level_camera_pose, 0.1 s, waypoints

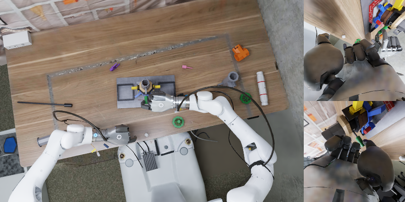R -27 1255 203, -55 75 37, 80 60 -1, 13, tips -43 -148 236, -43 -171 236, -11 -127 172, 11 -127 167, 23 -134 139. L -122 1286 33, 15 94 29, 96 -22 20, 54, tips -79 133 220, -78 200 222, -32 148 127, -13 151 125, 2 166 111. Camera 1384, 0 99 16, 100 0 0
R493814301445575537580560499013t500500500i500500500m500500500r500500500l500500500 L469822258515594529596478520054t500500500i500500500m500500500r500500500l500500500

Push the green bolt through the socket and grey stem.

R493814302444575537580560499000 L469821258515595529596478520057
